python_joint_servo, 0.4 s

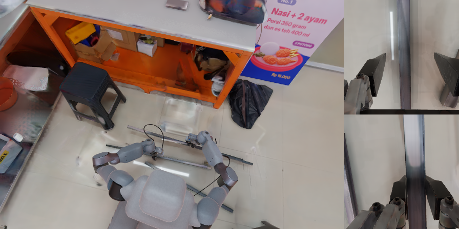R joints -13 69 -44 57 -5 -24 -59, 507 -68 103, -2 25 -97, 100 5 -1, 21. L joints 45 -48 26 -89 14 36 51, 330 159 55, 2 -21 -98, -99 -11 1, 61. Camera 5 -3 1787, 39 9 -91, 33 -94 5
right.servo_j([-0.225, 1.197, -0.775, 1.003, -0.086, -0.418, -1.037])
right.gripper.move(0.021)
left.servo_j([0.790, -0.832, 0.457, -1.548, 0.247, 0.624, 0.882])
left.gripper.move(0.061)

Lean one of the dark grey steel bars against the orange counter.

right.servo_j([-0.223, 1.089, -0.606, 1.187, 0.057, -0.556, -1.034])
right.gripper.move(0.000)
left.gripper.move(0.060)
